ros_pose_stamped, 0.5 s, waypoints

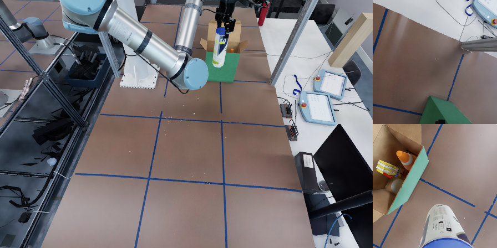R 543 -157 450, -1 -1 -100, 47 -89 0, 75. L 784 214 419, 0 -29 -96, 33 -90 28, 1. Camera 421 -1128 995, -4 57 -82, 100 7 0
right_pose: {position: {x: 0.5434, y: -0.1574, z: 0.4499}, orientation: {x: 0.971, y: 0.240, z: -0.004, w: 0.002}}
right_gripper: {position: 0.0749}
left_pose: {position: {x: 0.7838, y: 0.2138, z: 0.4191}, orientation: {x: 0.975, y: 0.164, z: -0.027, w: 0.146}}
left_gripper: {position: 0.0007}

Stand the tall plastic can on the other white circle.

right_pose: {position: {x: 0.5257, y: 0.0111, z: 0.4752}, orientation: {x: 0.971, y: 0.240, z: -0.003, w: 0.001}}
right_gripper: {position: 0.0349}
left_pose: {position: {x: 0.7840, y: 0.2142, z: 0.4192}, orientation: {x: 0.975, y: 0.165, z: -0.028, w: 0.145}}
left_gripper: {position: 0.0008}
